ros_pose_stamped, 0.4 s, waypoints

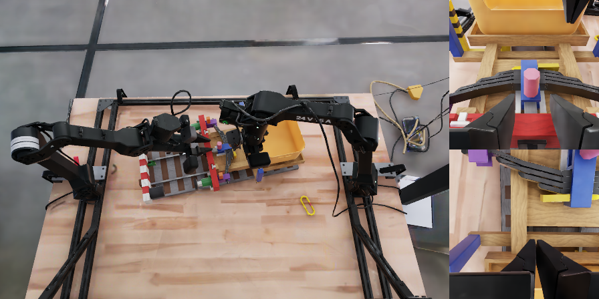R 89 -77 156, -3 12 -99, 98 21 -1, 0. L 115 53 141, 18 -85 -50, -98 -21 0, 27. Camera -315 -10 1017, 43 1 -90, -1 -100 -1
right_pose: {position: {x: 0.0891, y: -0.0772, z: 0.1562}, orientation: {x: -0.626, y: -0.778, z: -0.036, w: 0.049}}
right_gripper: {position: 0.0000}
left_pose: {position: {x: 0.1146, y: 0.0527, z: 0.1408}, orientation: {x: 0.672, y: -0.545, z: 0.389, w: 0.314}}
left_gripper: {position: 0.0269}

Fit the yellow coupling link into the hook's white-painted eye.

right_pose: {position: {x: -0.0081, y: -0.1665, z: 0.1888}, orientation: {x: -0.614, y: -0.789, z: -0.011, w: 0.035}}
left_gripper: {position: 0.0271}
